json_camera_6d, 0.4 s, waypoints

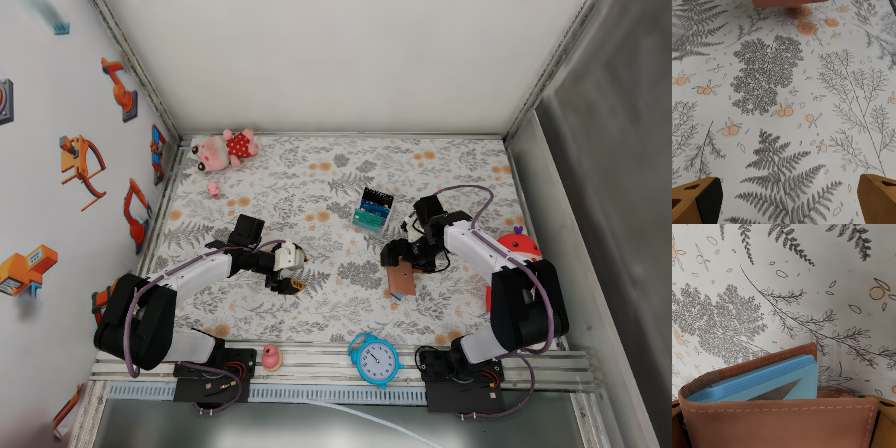R 168 114 943, -43 46 78, 90 22 37, 78. L -88 127 920, 82 28 49, 0 87 -50, 67. Camera 946, -1 -48 -87
{"right": {"position": [0.168, 0.114, 0.943], "rotation": [-0.003, -0.859, 0.512, 0.904, 0.217, 0.369], "gripper": 0.078}, "left": {"position": [-0.088, 0.127, 0.920], "rotation": [0.566, -0.411, -0.715, -0.002, 0.866, -0.500], "gripper": 0.067}}

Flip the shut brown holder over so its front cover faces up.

{"right": {"position": [0.136, 0.116, 0.959], "rotation": [0.014, -0.867, 0.499, 0.940, 0.182, 0.290], "gripper": 0.073}, "left": {"position": [-0.088, 0.127, 0.920], "rotation": [0.565, -0.410, -0.716, -0.002, 0.867, -0.498], "gripper": 0.066}}
